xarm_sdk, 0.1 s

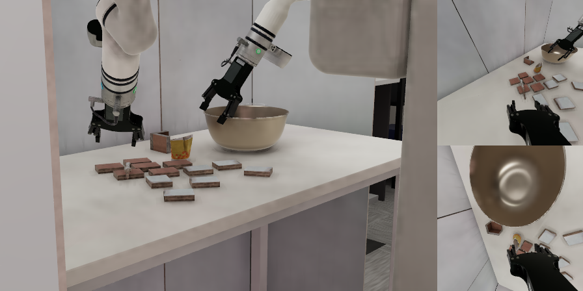R 439 -68 118, 37 38 -85, -93 9 -36, 62. L 376 257 112, 63 -40 -67, -63 -76 -14, 61. Camera -524 913 326, 68 -70 -21, -72 -70 0
right.set_servo_cartesian([439.4, -68.3, 117.8, -156.9, 22.6, -85.9])
right.set_gripper_position(842)
left.set_servo_cartesian([375.9, 257.5, 111.5, -168.3, -47.2, -48.3])
left.set_gripper_position(834)

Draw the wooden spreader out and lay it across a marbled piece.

right.set_servo_cartesian([439.4, -68.2, 117.8, -156.9, 22.6, -85.9])
right.set_gripper_position(849)
left.set_servo_cartesian([372.4, 268.1, 118.5, -168.0, -47.0, -48.4])
left.set_gripper_position(845)
